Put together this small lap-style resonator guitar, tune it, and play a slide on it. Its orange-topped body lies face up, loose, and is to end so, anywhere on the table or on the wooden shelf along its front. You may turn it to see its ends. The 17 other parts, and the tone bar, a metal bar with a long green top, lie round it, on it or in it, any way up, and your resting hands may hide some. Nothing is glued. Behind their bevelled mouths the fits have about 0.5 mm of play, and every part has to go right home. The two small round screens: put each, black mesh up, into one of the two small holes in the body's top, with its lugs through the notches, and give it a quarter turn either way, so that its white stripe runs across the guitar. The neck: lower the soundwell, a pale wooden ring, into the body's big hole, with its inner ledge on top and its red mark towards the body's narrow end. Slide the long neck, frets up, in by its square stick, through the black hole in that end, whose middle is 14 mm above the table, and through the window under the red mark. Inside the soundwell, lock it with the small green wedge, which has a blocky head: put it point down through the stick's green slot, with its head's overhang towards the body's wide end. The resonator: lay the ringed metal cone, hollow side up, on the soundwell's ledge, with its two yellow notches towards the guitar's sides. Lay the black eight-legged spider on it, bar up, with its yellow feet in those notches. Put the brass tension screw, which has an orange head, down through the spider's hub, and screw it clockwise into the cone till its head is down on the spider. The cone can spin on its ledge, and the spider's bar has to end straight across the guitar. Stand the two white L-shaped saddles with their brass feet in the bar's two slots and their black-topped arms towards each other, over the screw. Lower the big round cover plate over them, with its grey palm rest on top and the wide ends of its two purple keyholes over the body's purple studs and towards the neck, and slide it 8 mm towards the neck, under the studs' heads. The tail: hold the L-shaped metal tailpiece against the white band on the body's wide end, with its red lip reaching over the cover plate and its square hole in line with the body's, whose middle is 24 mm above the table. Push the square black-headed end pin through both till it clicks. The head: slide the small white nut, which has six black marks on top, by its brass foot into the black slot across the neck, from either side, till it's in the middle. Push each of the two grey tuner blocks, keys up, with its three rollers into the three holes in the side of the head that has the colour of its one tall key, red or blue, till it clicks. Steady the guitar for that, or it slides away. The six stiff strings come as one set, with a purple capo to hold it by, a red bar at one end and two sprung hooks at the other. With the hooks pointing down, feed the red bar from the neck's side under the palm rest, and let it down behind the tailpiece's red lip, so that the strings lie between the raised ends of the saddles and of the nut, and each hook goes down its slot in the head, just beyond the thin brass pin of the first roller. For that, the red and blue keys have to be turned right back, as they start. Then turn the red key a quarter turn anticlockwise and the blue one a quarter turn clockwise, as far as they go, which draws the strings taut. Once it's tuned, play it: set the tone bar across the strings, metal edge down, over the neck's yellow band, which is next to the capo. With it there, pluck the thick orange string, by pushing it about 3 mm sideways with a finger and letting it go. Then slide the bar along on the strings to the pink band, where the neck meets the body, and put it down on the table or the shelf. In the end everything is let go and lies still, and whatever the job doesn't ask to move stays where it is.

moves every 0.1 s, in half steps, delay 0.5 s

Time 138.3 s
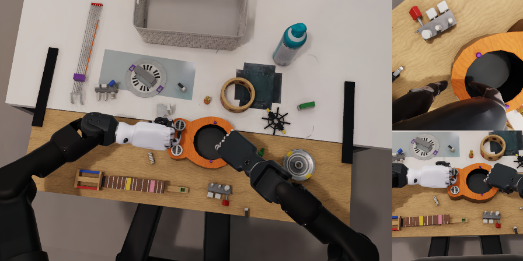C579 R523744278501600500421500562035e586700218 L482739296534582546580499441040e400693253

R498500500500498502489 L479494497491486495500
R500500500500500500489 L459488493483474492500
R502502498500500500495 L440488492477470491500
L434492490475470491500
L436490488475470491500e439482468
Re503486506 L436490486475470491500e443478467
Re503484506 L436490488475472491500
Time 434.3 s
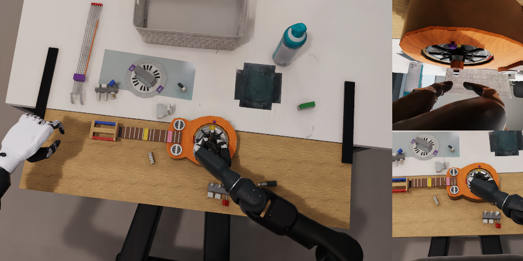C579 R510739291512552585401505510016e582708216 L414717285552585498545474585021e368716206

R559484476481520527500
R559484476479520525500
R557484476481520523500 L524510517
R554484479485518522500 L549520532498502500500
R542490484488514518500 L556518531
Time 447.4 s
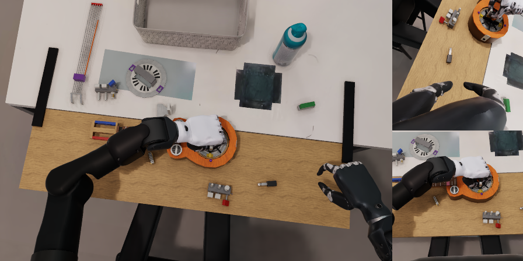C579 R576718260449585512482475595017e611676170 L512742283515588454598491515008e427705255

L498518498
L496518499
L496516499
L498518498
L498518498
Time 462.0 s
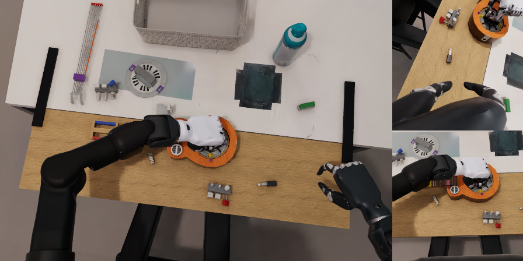C579 R576718260449585512482475595018e611676170 L512744283510587452599495512014e428692260

L499464508
L496450515
L500460512
L501480506
L502496498
L499500496
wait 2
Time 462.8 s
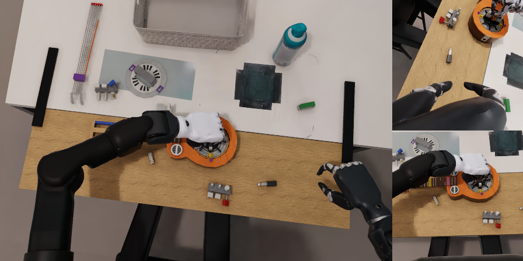C579 R576718260449585512482475595018e611676170 L511738284510587452599495513015e427689261

hold
hold
hold
L481494521504490503523
L461486543513480504523
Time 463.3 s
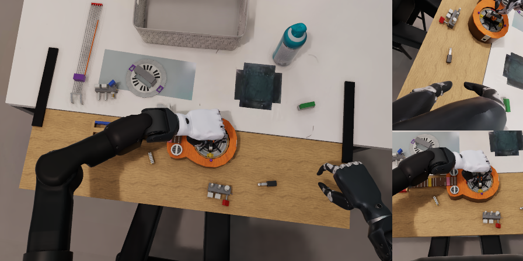C579 R576718260449585512482475595018e611676170 L512736285511587453599495513015e427687261

L460486548513480504513
L456490550512482502500
L455494554515480504500
L451496559515478504500
L448498563515478504500
L448498561517478504500
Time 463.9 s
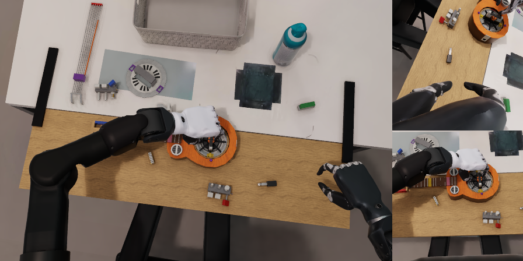C579 R576718260449585512482475595018e611676170 L507735289512589456598496519034e424686261

L449498559515476504500
L448498561515476504500
L447502559515478504500
L449502559515478504500
L445502560515476506500
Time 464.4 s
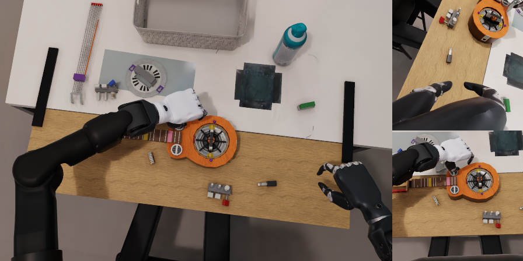C579 R576718260449585512482475595018e611676170 L497734301515594468594497534035e417684261

L446500562517476506500
L449500559517476504500
L447502559515476504500
L447504559515476504500
L447504559515478506500
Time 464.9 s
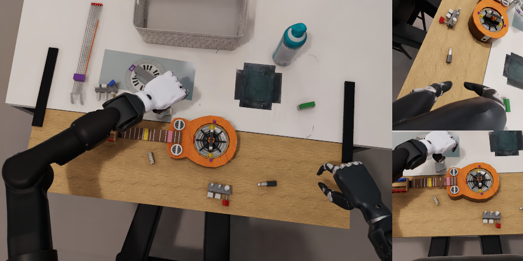C579 R576718260449585512482475595018e611676170 L485734315515597483586495550035e412683260

L452514553515478506500
L460520546513480504500
L470524536510484503500
L476522529508488503500
L484516518506492501500
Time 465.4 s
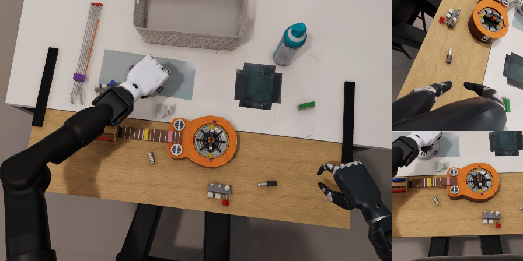C579 R576718260449585512482475595018e611676170 L473734329513599498575492565035e411684259

L491518511504494501500e509526495
L497518508504494501500
L499522506502494500500
L499520506
L497516506502496502500
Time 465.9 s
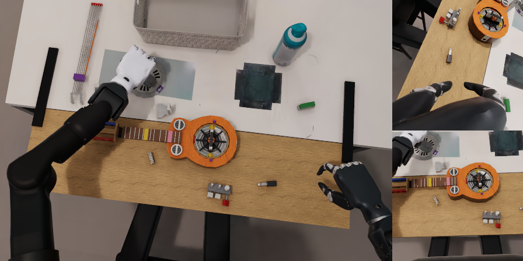C579 R576718260449585512482475595018e611676170 L464738338510599508566488574035e413688259

L497514506504496501500
L499516506
L499512506
L501506504e505518495
Le501514496
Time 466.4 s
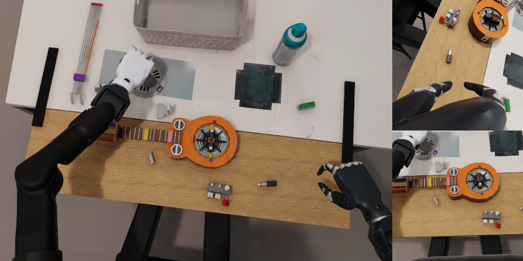C579 R576718260449585512482475595018e611676170 L462742340508599510564487576035e415692258

L504504497
L500504498
hold
hold
hold
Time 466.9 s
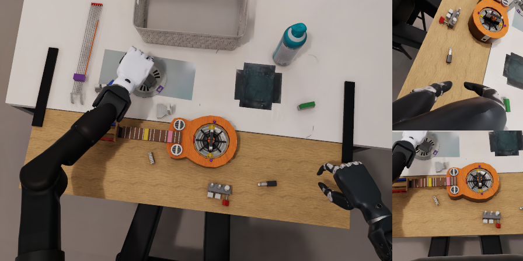C579 R576718260449585512482475595018e611676170 L462744341507599512563486576035e416694258

L500510500502498500500
L502520500
L504524497
L502522500498498500500
L502518502
L502516502
L504514499
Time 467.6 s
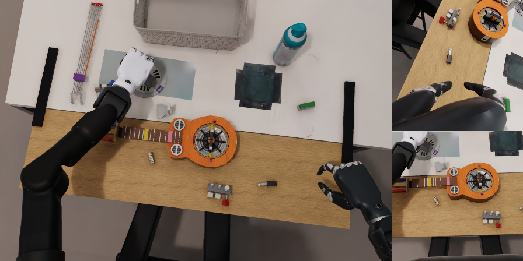C579 R576718260449585512482475595018e611676170 L462745341508599512562486577035e417696258

L502512500
L502510500
L502506500e503514496
Le501512496
L504502499
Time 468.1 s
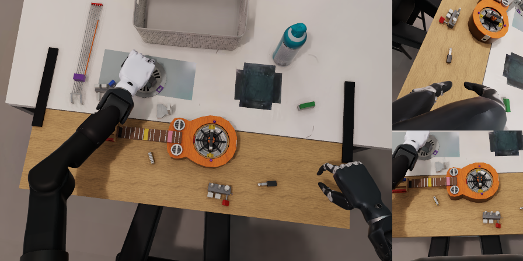C579 R576718260449585512482475595018e611676170 L462750341507599512561486578035e419698257

hold
L502500500500500500462
L502500500500500500462
L502500500500500500482
L500500500500500500482
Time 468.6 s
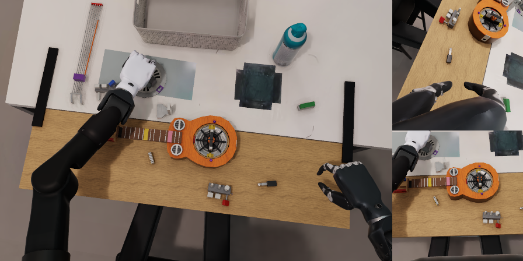C579 R576718260449585512482475595018e611676170 L462751341508599512561486578035e420700257

L502500500500500500482
L500492500
L500484500
L500472500
L498464502
L495454507
L495452507
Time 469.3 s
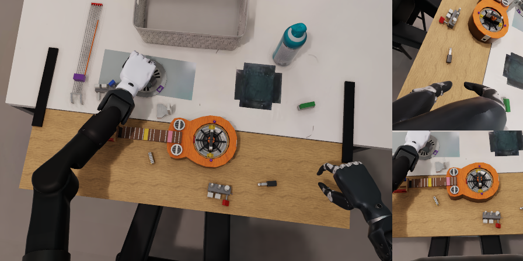C579 R576718260449585512482475595018e611676170 L463751341508599512561486578022e420700257

L497466506
L497480506
L497492504e498506498
L496494503e497506496
L498496502
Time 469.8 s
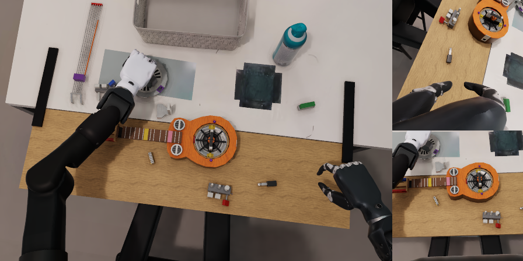C579 R576718260449585512482475595018e611676170 L463746340507599511562488578022e418698257

hold
hold
hold
hold
hold
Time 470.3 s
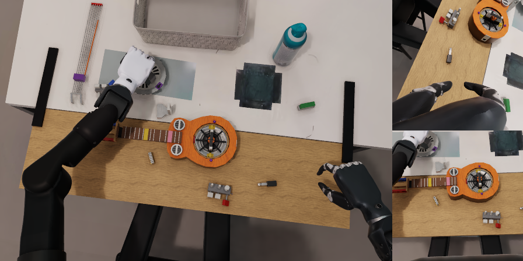C579 R576718260449585512482475595018e611676170 L463743341507599512561487578022e417697257

hold
hold
L505462493500510500490
L511426489500518500490
L532410470504530499490
L550416451506536497490
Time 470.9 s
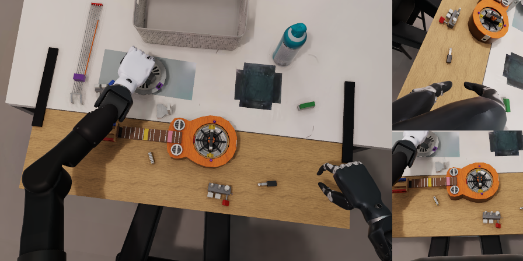C579 R576718260449585512482475595018e611676170 L463743341508599511561486578022e416696257

L560454438502536498490
L557480440500532500490
L553496443500528500490
L532500464500516500490
L532502464500516500490
L540502454500522500490
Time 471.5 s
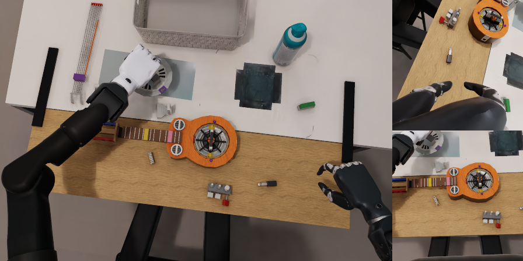C579 R576718260449585512482475595018e611676170 L470729333510599511576485563022e410690258

L553504443500528500490
L537502461500520500490
L537502461500518500490
L546502454500522500490
L557500444502528498490
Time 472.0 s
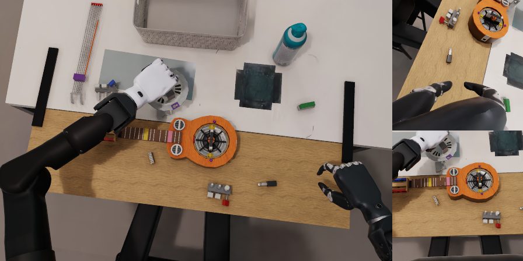C579 R576718260449585512482475595018e611676170 L481727322512599508587485548022e408689258

L543500460502520498490
L539500461500520500490
L546500454500524500490
L557498444502528500490
L543498460502520500490
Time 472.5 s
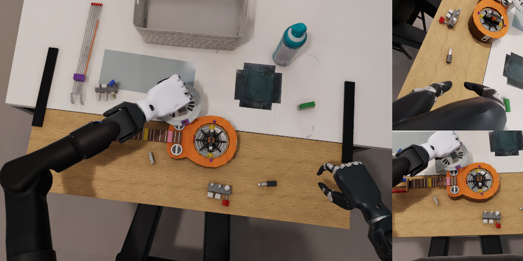C579 R576718260449585512482475595018e611676170 L491727311513599505594486531022e409689258

L539498463500518498490
L537500463500518498490
L537500463500518500490
L536500465502516500490
L531498472502514500490
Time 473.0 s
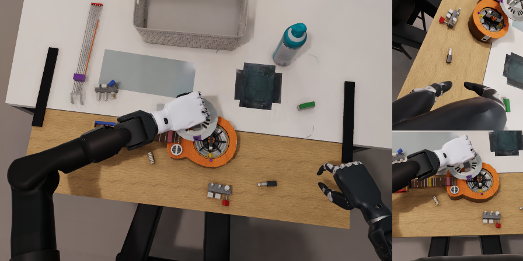C579 R576718260449585512482475595018e611676170 L501728300514599503598485513022e413689259

L523504477500512498490
L516510484500508498490
L511514489500506500490e508490503
L509516491e509488505
L509514493500504502490
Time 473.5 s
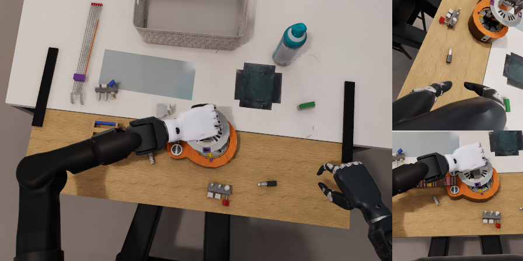C579 R576718260449585512482475595018e611676170 L509727293515599501599485500022e417689260

L511508494
L511508492500504498490
L507506493
L502504498e502494502
Le502492502
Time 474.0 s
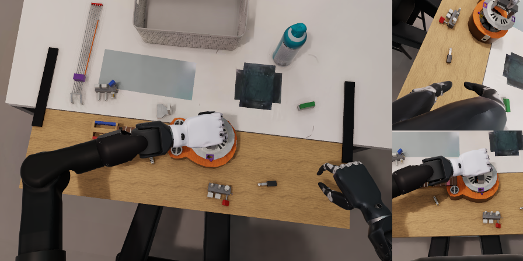C579 R576718260449585512482475595018e611676170 L512730289515599500599485493022e420688260

hold
hold
hold
hold
hold
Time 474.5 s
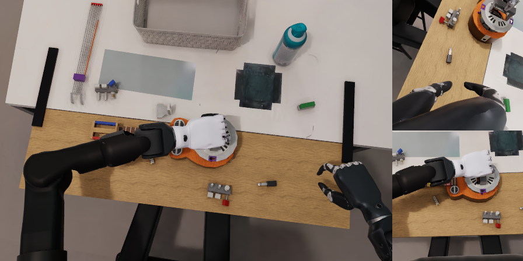C579 R576718260449585512482475595018e611676170 L513731287515599500598485491022e421688261

hold
hold
L502508500
L502514500502500502490
L500514500
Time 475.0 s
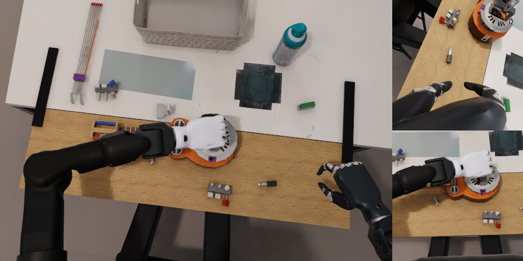C579 R576718260449585512482475595018e611676170 L514731288515599500598485491022e421688261

L501514496
L502516498
L502516498
L502516498e504496501
L502516498e504494501
L500510498
L500504498
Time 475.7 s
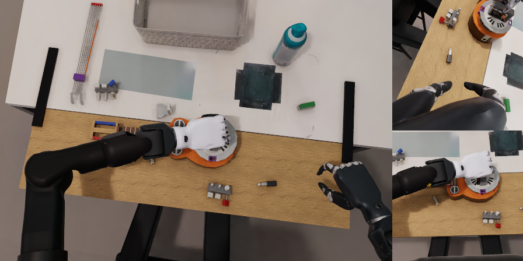C579 R576718260449585512482475595018e611676170 L514733288515599501598485491022e421688261

hold
hold
L502500500
L504502497
L504502497
